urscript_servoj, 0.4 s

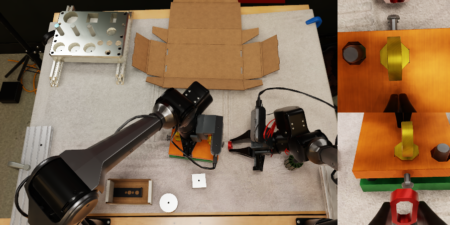R joints 15 88 -25 4 -49 -54, 231 -102 38, 10 81 -58, 99 -14 -1, 22. L joints -42 102 -67 53 12 54, 249 4 60, -4 -25 -97, -99 14 1, 0. Camera 11 33 853, 37 6 -93, 0 -100 -7
servoj([0.2606, 1.5357, -0.4353, 0.0721, -0.8495, -0.9362]) # right
rq_move(199) # right
servoj([-0.7365, 1.7761, -1.1763, 0.9275, 0.2144, 0.9385]) # left
rq_move(255) # left

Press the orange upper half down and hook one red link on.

servoj([0.3143, 1.5570, -0.4491, 0.0049, -0.8125, -0.8653]) # right
rq_move(255) # right
servoj([-0.7358, 1.8098, -1.1350, 0.9324, 0.2066, 0.9397]) # left
